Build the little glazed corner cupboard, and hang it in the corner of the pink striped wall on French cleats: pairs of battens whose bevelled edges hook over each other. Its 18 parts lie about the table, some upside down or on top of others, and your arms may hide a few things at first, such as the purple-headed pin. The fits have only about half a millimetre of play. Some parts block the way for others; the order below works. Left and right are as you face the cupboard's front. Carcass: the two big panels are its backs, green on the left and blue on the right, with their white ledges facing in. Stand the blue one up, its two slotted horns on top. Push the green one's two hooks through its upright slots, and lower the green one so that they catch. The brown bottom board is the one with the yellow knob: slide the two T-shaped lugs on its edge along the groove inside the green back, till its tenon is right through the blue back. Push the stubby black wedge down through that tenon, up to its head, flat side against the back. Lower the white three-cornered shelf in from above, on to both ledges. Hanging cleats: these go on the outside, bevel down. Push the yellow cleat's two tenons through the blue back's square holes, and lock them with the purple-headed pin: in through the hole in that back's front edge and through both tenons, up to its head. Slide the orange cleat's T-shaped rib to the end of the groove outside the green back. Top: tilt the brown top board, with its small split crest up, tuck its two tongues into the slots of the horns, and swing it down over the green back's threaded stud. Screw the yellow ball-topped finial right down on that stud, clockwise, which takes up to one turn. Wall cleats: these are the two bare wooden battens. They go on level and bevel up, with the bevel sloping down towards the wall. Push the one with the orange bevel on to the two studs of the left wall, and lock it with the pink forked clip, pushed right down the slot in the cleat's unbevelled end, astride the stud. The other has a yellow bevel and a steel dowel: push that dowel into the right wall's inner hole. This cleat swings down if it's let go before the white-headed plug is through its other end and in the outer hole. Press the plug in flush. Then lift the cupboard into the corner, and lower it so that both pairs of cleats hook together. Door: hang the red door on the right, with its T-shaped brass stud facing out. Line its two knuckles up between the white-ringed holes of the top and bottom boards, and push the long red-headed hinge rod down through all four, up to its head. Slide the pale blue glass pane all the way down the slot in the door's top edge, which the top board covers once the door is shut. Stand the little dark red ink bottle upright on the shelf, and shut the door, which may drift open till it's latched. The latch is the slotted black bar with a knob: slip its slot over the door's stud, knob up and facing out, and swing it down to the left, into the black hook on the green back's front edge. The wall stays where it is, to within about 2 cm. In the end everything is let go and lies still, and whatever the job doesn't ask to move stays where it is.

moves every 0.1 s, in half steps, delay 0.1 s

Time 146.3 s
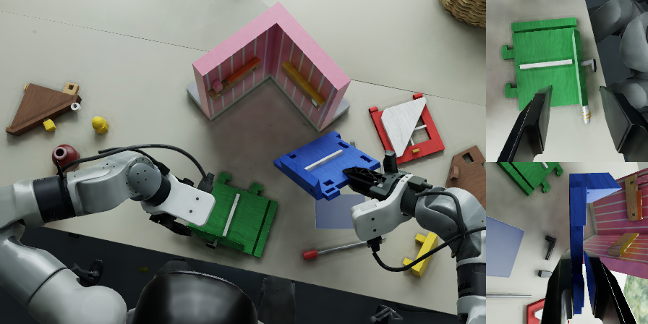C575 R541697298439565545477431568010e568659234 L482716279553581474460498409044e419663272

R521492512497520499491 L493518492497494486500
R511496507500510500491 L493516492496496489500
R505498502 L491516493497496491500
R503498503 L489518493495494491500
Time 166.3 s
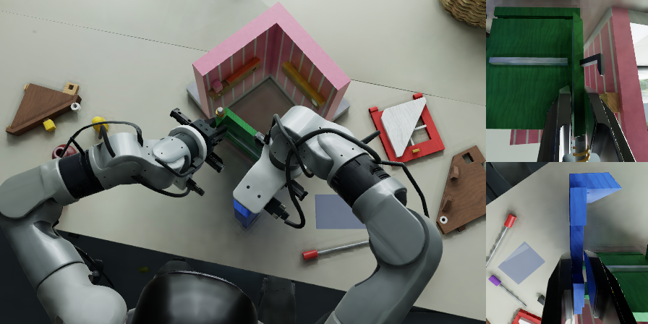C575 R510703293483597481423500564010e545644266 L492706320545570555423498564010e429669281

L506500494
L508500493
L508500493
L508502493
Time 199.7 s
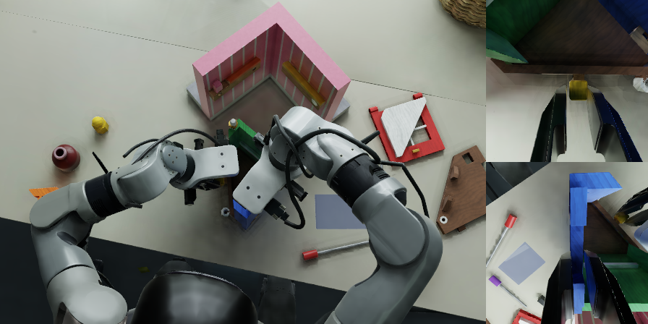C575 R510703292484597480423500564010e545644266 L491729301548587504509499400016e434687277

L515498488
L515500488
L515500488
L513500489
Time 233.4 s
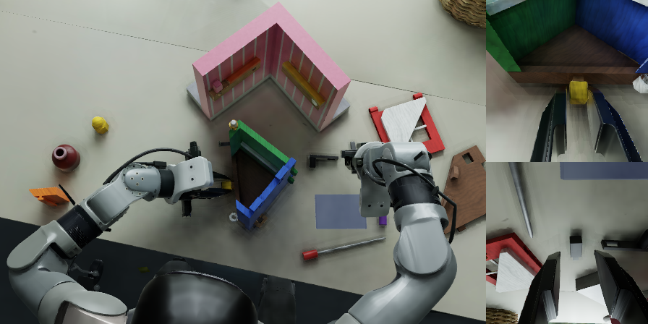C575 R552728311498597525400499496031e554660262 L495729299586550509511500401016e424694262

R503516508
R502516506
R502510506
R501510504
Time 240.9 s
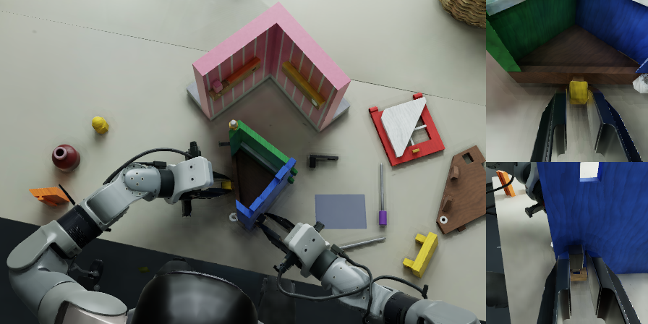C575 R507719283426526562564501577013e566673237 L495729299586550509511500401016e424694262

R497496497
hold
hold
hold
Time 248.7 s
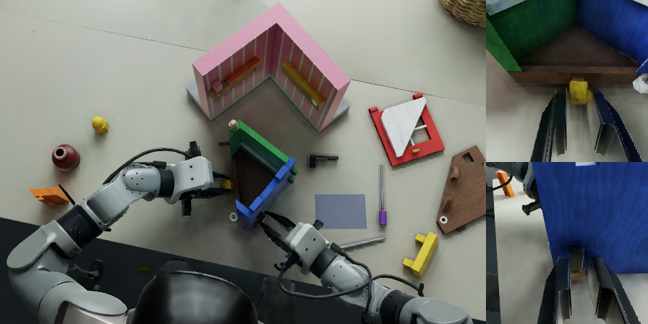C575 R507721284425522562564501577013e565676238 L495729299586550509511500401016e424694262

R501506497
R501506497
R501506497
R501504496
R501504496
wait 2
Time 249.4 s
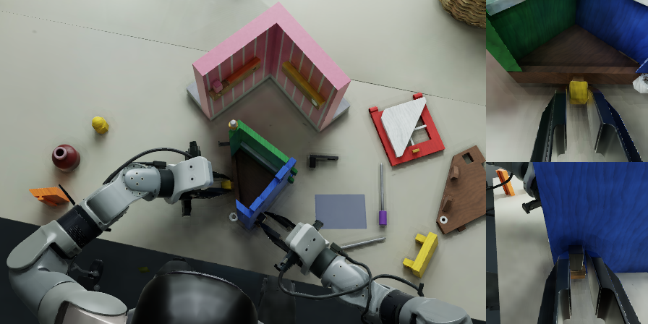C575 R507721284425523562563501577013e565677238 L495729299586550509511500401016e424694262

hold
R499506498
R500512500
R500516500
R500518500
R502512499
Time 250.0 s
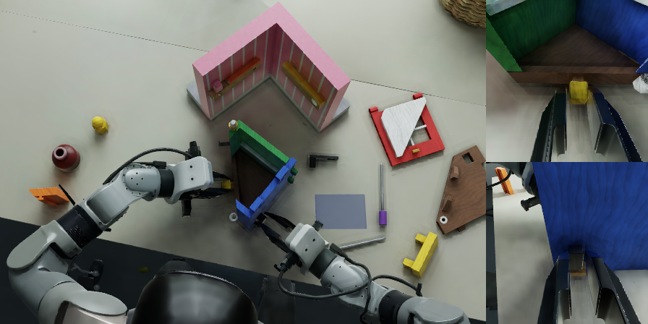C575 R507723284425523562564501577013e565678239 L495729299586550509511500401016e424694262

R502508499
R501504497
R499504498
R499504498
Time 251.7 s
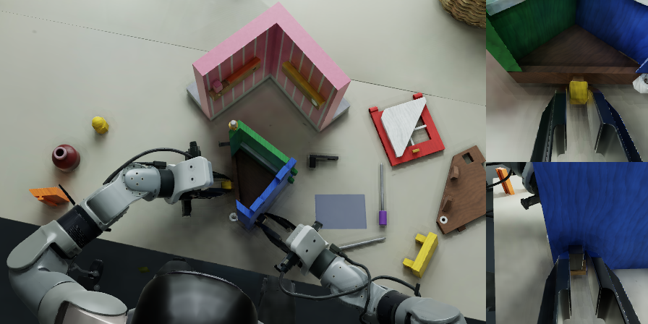C575 R507724284424521562563501577013e564679239 L495729299586550509511500401016e424694262

R499510498
R499510498
R499508498
R499508498
R497508499
R500510500
R500510500
R500510500
R499510498
R499510498
R499508498
R499508498
R499510498496500495536
R500510500496500495536
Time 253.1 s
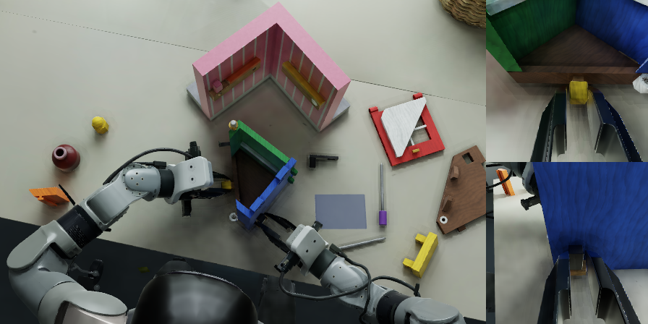C575 R508725284424522562563501577017e564680239 L495729299586550509511500401016e424694262

R498498501500500500528
R496484506504500505508
R496486506504500505500
R498490505
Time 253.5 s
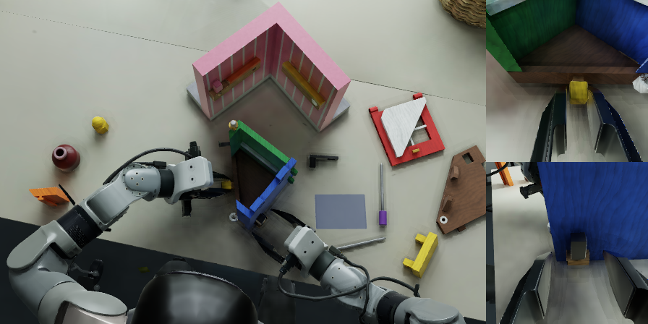C575 R508727283425525561563502578047e564680239 L495729299586550509511500401016e424694262

R499494504
R499496504
hold
R512492492503500501500
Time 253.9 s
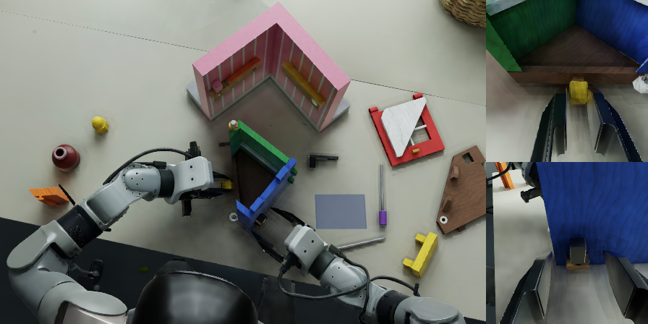C575 R507726283424524561563501578047e564679238 L495729299586550509511500401016e424694262

R521488482
R526486476503500503500
R516492479
R512498481
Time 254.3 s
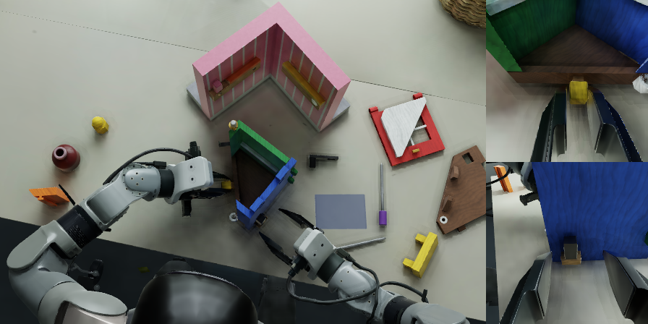C575 R511723282425521563564501577047e565677236 L495729299586550509511500401016e424694262

R514500485
R515502482
R515502482
R514502480
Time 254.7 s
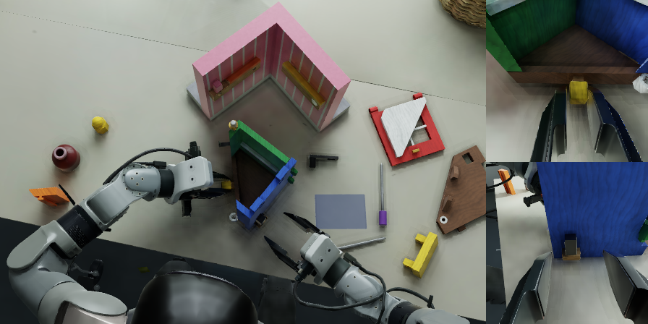C575 R513722280425521563564501577047e566677235 L495729299586550509511500401016e424694262

R515502482
R511504483
R507506489
R503506490
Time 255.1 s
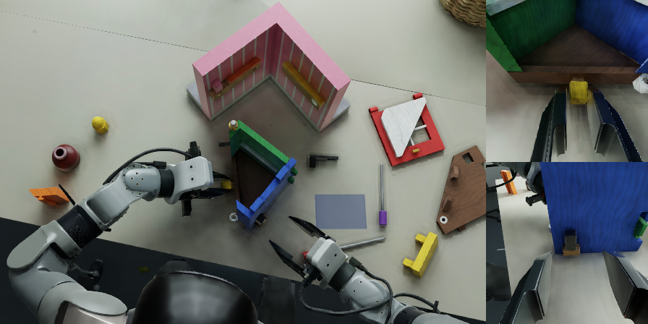C575 R515722279425520563564501577047e566676234 L495729299586550509511500401016e424694262

R502508493
R502506493
R502506493
R502506493
R501504496
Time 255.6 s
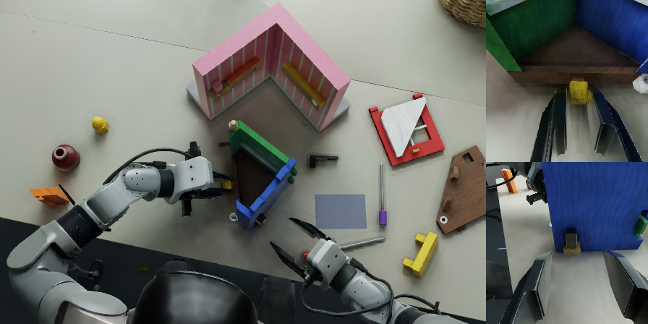C575 R515722278425521562564501577047e567676234 L495729299586550509511500401016e424694262

R501502497
hold
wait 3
L500500500500500500535
L500500500500500500535
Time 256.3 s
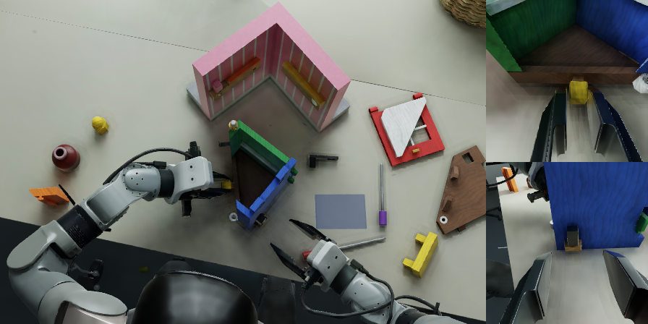C575 R515722278425522562564501577047e567676233 L495729299586550509511499401018e424694262

L503496501501500497529
L504492505503502497509
L504492505
L503494503
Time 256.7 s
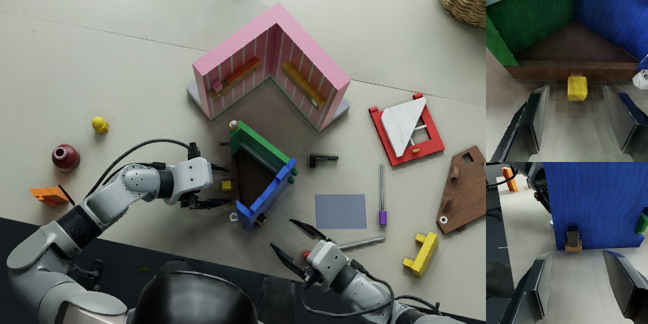C575 R515722278425522562564501577047e567676233 L494729299586550508511499401049e424694262

L503496501
L503496501
L503496501
L487492498
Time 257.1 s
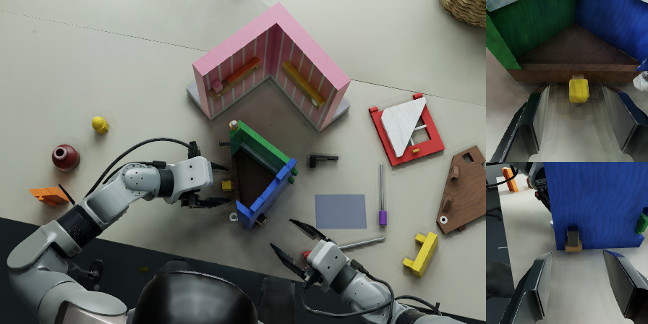C575 R515722278425522562564501577047e567676233 L495729299586550509510499401049e423694262

L473486497
L470482498
L481484500501498497500
L485486499
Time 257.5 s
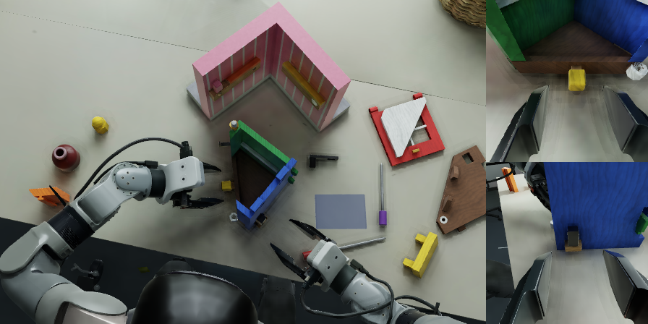C575 R515722278425522562564501577047e567676233 L491727298586550508510499400049e421692261

L485488499
L483488500
L483488500
L483488500
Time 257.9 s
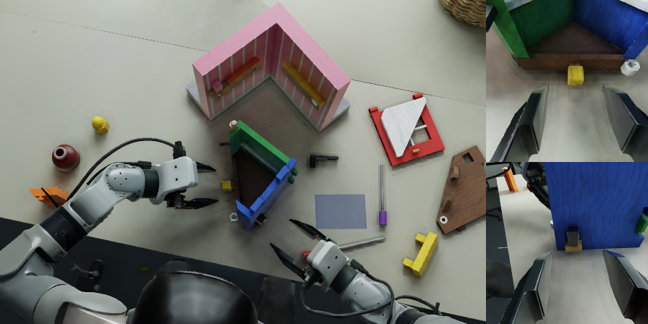C575 R515722278425522562564501577047e567676233 L488725298586550509510500401049e419691260

L483488500
L487490500
L492494501
L496496501
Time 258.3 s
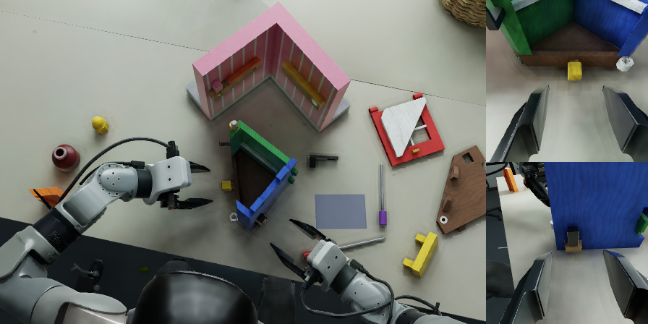C575 R515722278425522562564501577047e567676233 L487724298586550509510500401049e418689259

L496498501
L496500501
L494500502
hold
hold
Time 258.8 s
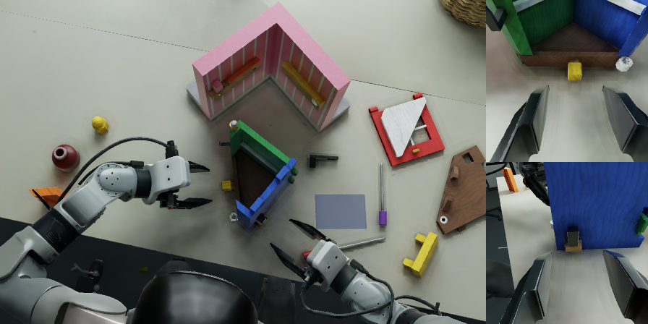C575 R515722278425522562564501577047e567676233 L486724298586549509510500401049e418689259

hold
hold
L497488499514506504500
L497476499527512505500
L499466496539518508500
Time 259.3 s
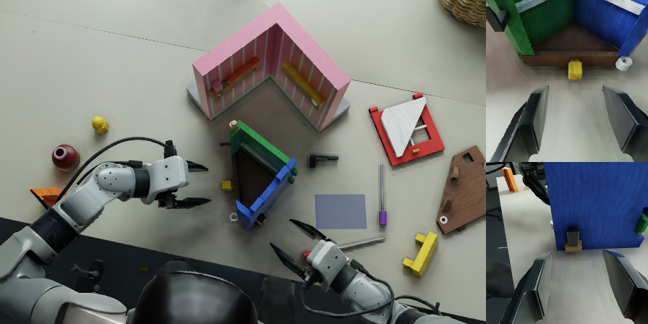C575 R515722278425522562564501577047e567676233 L486722297586550509508504400049e417688258

L501464497541518507500
L501464496542518506500
L501464496542518506500
L501462496542520506500
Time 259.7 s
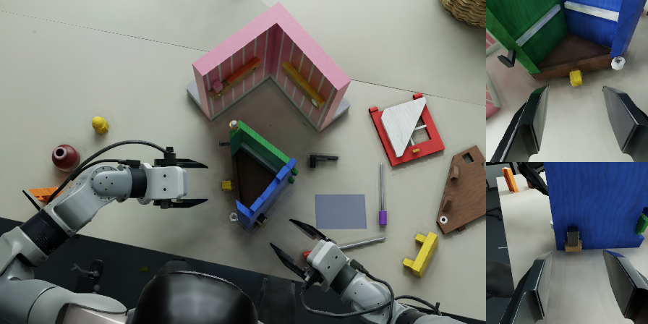C575 R515722278425522562564501577047e567676233 L485716297585551512497527404049e415684258

L501462497542520506500
L499464498541518507500
L499464498541518509500
L499462498541518509500
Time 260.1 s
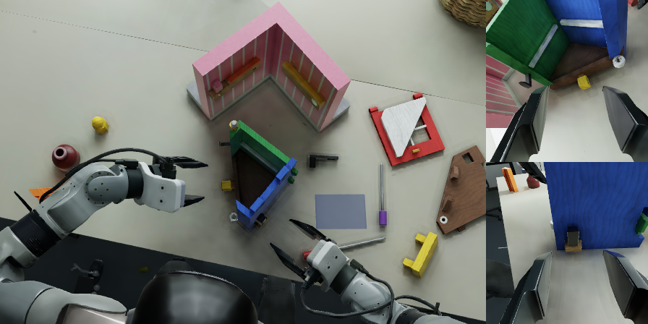C575 R515722278425522562564501577047e567676233 L485711296585551514487546412049e413681257

L499462496542518506500
L499464498542518506500
L497464499542518506500
L497462499542518506500
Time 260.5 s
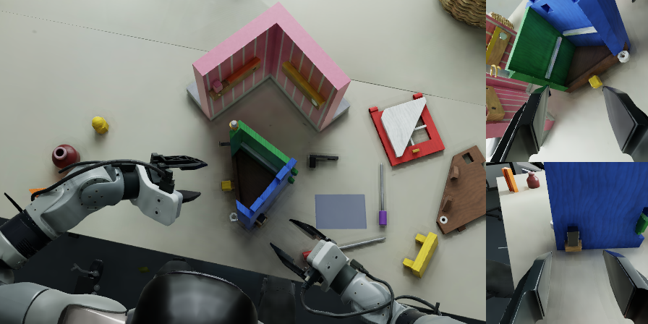C575 R515722278425522562564501577047e567676233 L484704296584551517474566430049e411676256

L497462499541518507500
L499462498541518507500
L497464499541518507500
L497464499543518508500
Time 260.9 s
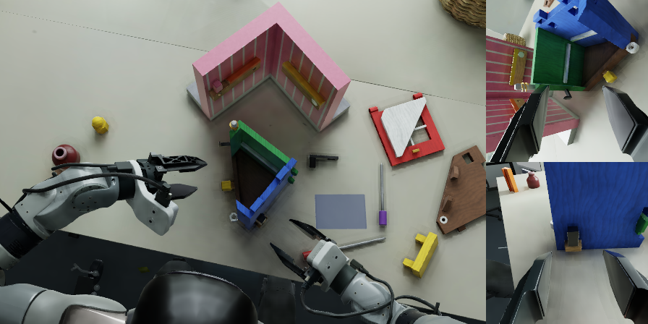C575 R515722278425522562564501577047e567676233 L484698295584550520465579450049e410672256

L498464501542518506500
L498462501541518507500
L496464501541518507500
L495464504541516507500
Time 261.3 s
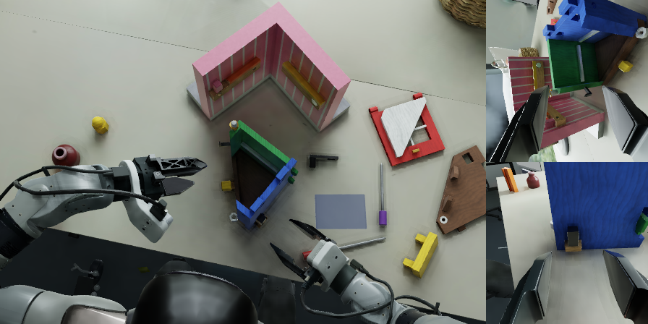C575 R515722278425522562564501577047e567676233 L484692295585549522457586472049e410669255

L493464505541514507500
L494464506541514507500
L494462506542514506500
L494462506542516506500
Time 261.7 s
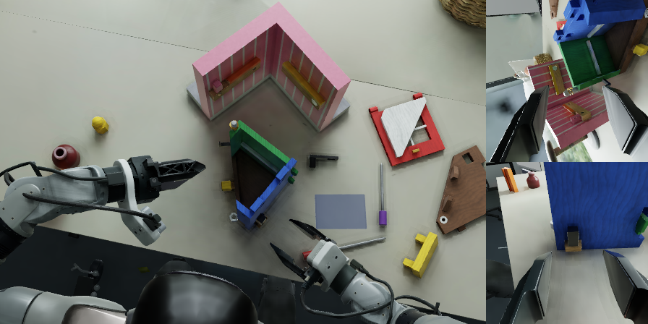C575 R515722278425522562564501577047e567676233 L483685294585547523452588501049e409666254

L492462507541514507500
L494462506541514507500
L494462506541514507500
L494462506541516507500
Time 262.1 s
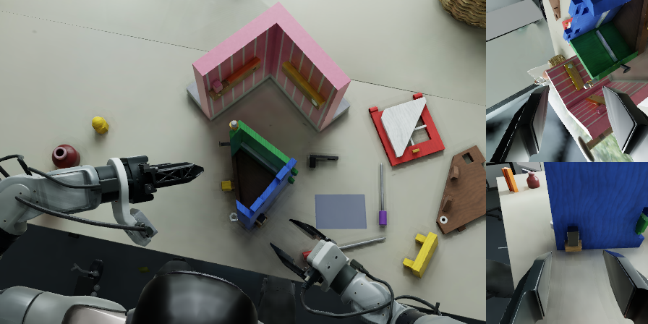C575 R515722278425522562564501577047e567676233 L483680294586545525450583524049e409666255

L493462505541516507500
L493464505538516506500
L493464505538514506500
L492464507538514506500
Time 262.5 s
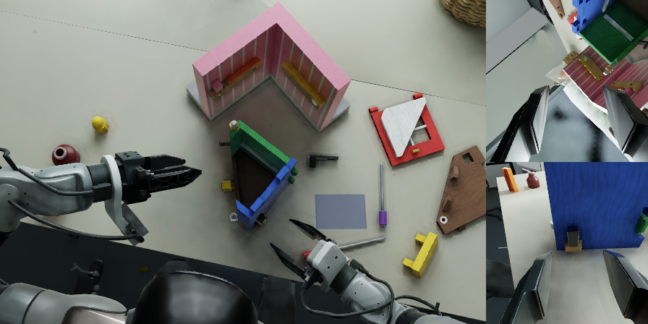C575 R515722278425522562564501577047e567676233 L482673293587542526451570551049e410665256

L492464507538514506500
L492464507538514506500
L494466506538514506500
L494478506525508504500
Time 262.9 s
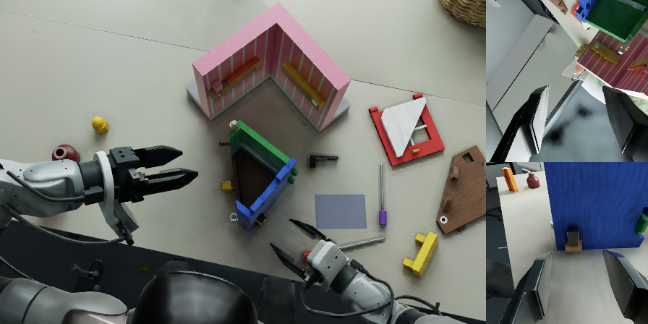C575 R515722278425522562564501577047e567676233 L482666293588539526456553572049e411665258

L494492508509502501500
L495500510
L497498510
L497498510
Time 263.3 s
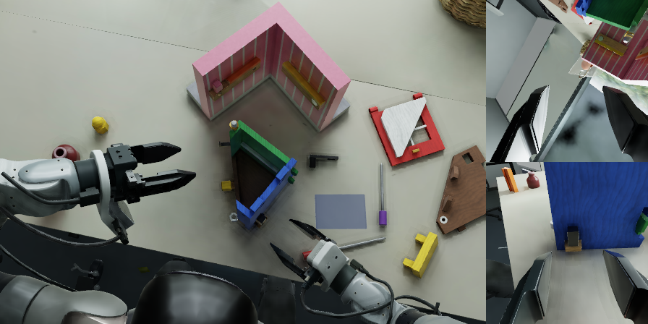C575 R515722278425522562564501577047e567676233 L482665293589538526457550575049e411664259

L496500508
L498500507
L499500504
hold
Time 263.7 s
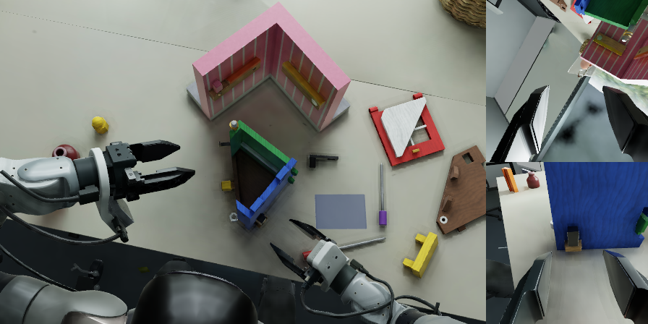C575 R515722278425522562564501577047e567676233 L481665294588538526456550574049e411664259

hold
hold
hold
Re501508472
Re499518443
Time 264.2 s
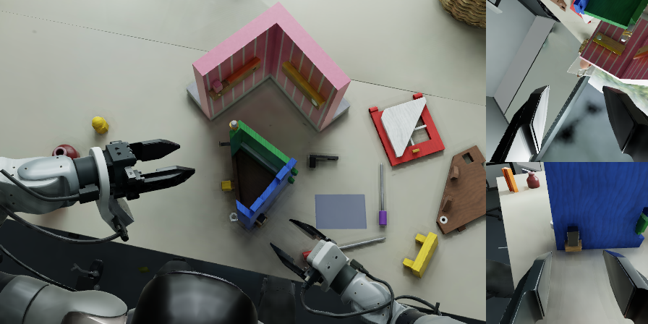C575 R515723277425522562564502577047e566676232 L481665294589538527456550574049e411664259

R500496506e495524432
R500486517508498499500
R503488516508498497500
hold
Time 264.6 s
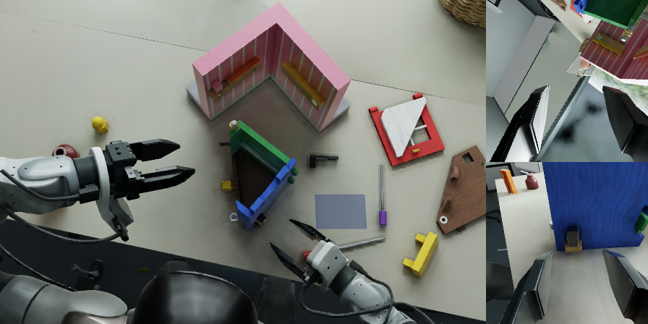C575 R515722278425520563565501576047e566679225 L481665294589538527456550574049e411664259

R500510489
R500508489
R500504494
hold
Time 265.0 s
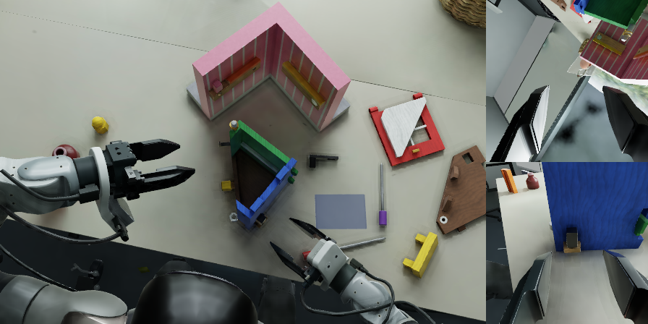C575 R515722278425521562564501577047e566679224 L481665294589538527456550574049e411664259

hold
hold
R511502507504512492532
R521500516509524484532
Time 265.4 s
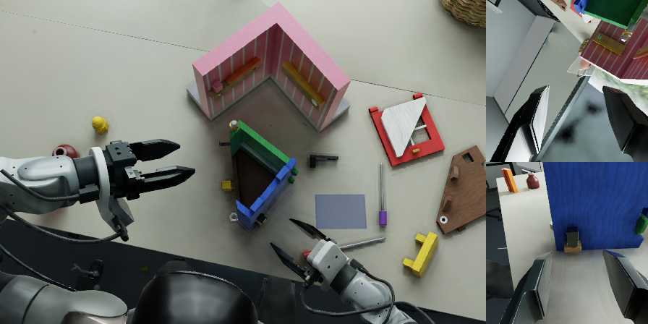C575 R515722278425521563564501577053e566679224 L481665294589538527456550574049e411664259

R527500522512532479520
R526498525512534479500
R526498527510536481500
R528498526509538482500
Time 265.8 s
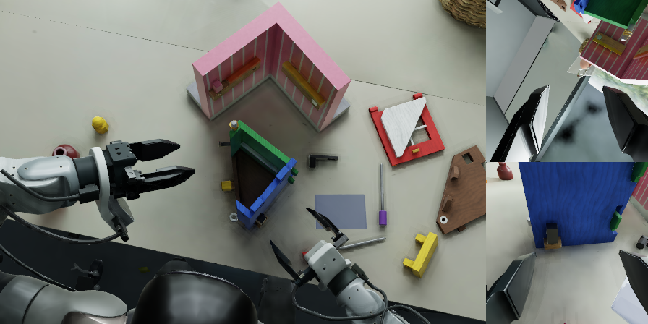C575 R520723281440525576576489563079e566678222 L481665294589538527456550574049e411664259

R528498526507540485500
R528498526506540487500
R528498526506540492500
R530498525504542494500
